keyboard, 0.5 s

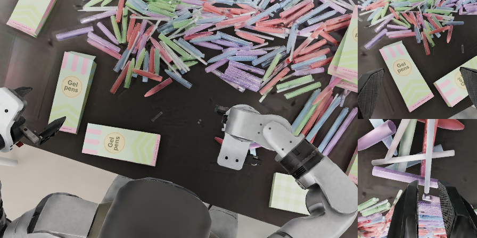R 122 900 143, 5 98 20, -97 0 26, 18. L -243 791 155, 54 59 59, 77 -6 -64, 82. Camera 951, 0 99 16, 100 0 0

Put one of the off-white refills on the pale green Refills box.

R> a1 f14 s1 x18
